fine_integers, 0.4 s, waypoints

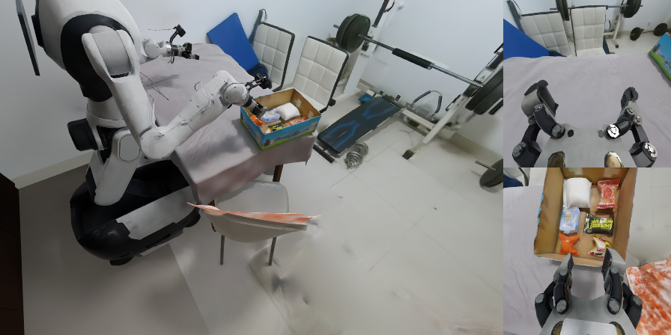R 471 -371 181, 71 9 -70, 3 -100 -10, 56. L 457 247 202, 96 -13 -26, -13 -99 1, 120. Camera -52 -1027 782, 39 51 -77, 82 -57 4
47113,-37054,18149,-28055,208,-11788,5607,45717,24710,20207,24191,-1462,18560,12020

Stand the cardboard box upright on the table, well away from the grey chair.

57197,-47927,16129,-29865,1918,-6695,5520,45717,24710,20207,24191,-1462,18560,12020
